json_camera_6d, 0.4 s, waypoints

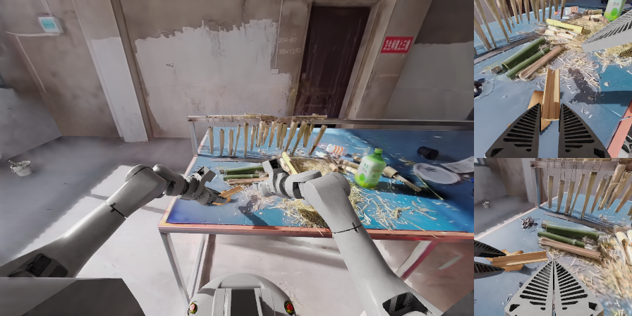R 81 118 782, -36 13 93, 89 -25 38, 0. L -71 178 789, 47 34 81, 69 44 -58, 36. Base. Camera 598, 0 -87 -49
{"right": {"position": [0.081, 0.118, 0.782], "rotation": [-0.279, -0.960, 0.023, 0.891, -0.250, 0.378], "gripper": 0.000}, "left": {"position": [-0.071, 0.178, 0.789], "rotation": [0.551, -0.834, 0.022, 0.686, 0.438, -0.581], "gripper": 0.036}, "base": [0.000, 0.000, 0.000]}

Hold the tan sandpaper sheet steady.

{"right": {"position": [0.081, 0.119, 0.782], "rotation": [-0.278, -0.960, 0.024, 0.893, -0.249, 0.374], "gripper": 0.000}, "left": {"position": [-0.071, 0.177, 0.788], "rotation": [0.542, -0.840, 0.023, 0.688, 0.427, -0.586], "gripper": 0.031}, "base": [-0.001, 0.000, 0.000]}
